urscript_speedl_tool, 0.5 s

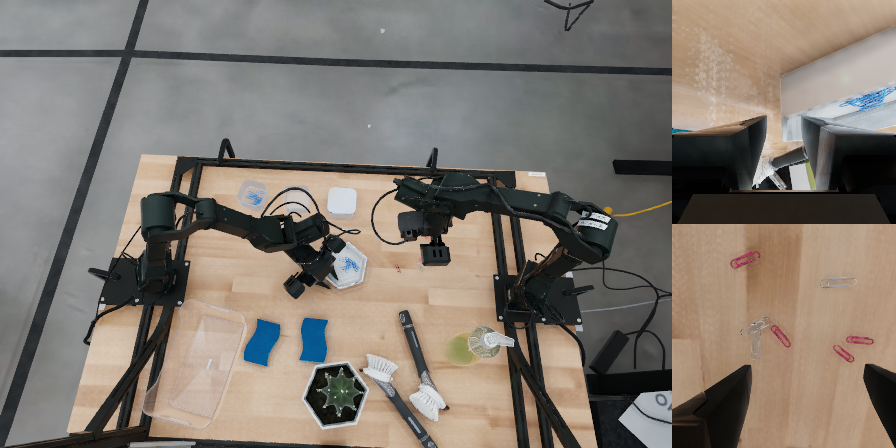R 244 945 366, 0 100 -1, -2 1 100, 60. L 5 1030 275, 59 70 -40, 67 -15 73, 26. Camera 1052, 2 92 39, 100 -2 0

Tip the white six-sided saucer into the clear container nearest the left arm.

speedl(in_tool([0.000, 0.000, 0.000, 0.00, 0.00, 0.00]), a=5) # right
rq_move(65) # right
speedl(in_tool([-0.001, 0.001, -0.001, 0.00, 0.00, 0.01]), a=5) # left
rq_move(255) # left
